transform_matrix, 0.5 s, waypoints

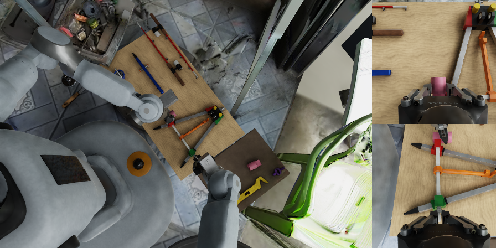R 388 -104 197, 0 48 -88, 100 0 0, 7. L 410 100 193, 26 1 -96, 0 -100 -1, 29. Camera 279 -181 1424, 13 17 -98, 81 -58 0
right matrix: 0.002 1.000 -0.003 0.388 0.878 0.000 0.478 -0.104 0.478 -0.004 -0.878 0.197; gripper: 0.007
left matrix: 0.965 0.002 0.262 0.410 0.001 -1.000 0.006 0.100 0.263 -0.006 -0.965 0.193; gripper: 0.029

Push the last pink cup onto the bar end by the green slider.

right matrix: 0.008 1.000 -0.003 0.389 0.881 -0.005 0.473 -0.106 0.473 -0.007 -0.881 0.199; gripper: 0.022
left matrix: 0.965 0.001 0.264 0.410 -0.001 -1.000 0.005 0.100 0.264 -0.005 -0.965 0.195; gripper: 0.040
